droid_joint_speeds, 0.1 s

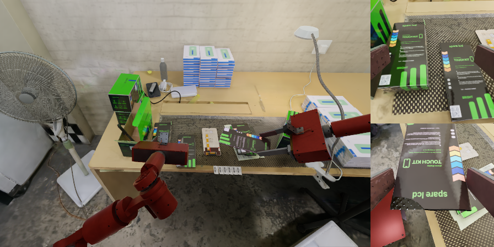R joints 135 -63 -89 -87 74 106 -47, 484 -260 155, 27 72 -64, 94 -35 0, 78. L joints -100 -110 158 -98 47 89 -53, 543 67 105, 83 -8 -56, -9 -100 0, 94. Torso joints 589. Base. Head 0 45. Camera 111 1 629, 71 0 -71, 0 -100 -1

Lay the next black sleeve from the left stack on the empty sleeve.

[0.00, 0.00, 0.00, 0.00, 0.00, 0.00, 0.00, 0.61, 0.05, 0.23, -0.27, 0.13, 0.09, -0.17, -0.30, 0.00, 0.000, 0.000, 0.000, 0.00, 0.00, 0.00]
